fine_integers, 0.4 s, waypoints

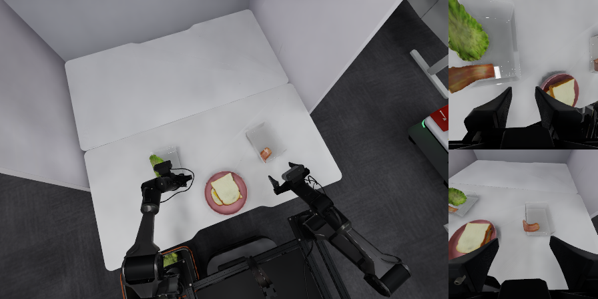R 240 -256 189, 75 16 -64, 21 -98 -1, 99. L 364 159 122, 16 -29 -94, -11 -96 28, 44. Camera 142 34 1103, 28 -11 -95, -35 -94 0
23952,-25580,18858,-27469,-2819,-12913,9924,36400,15870,12214,28396,-1189,2502,4443

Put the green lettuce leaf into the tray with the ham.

23952,-25584,18858,-27488,-2818,-12887,9980,45405,25916,12594,31159,265,7930,4374
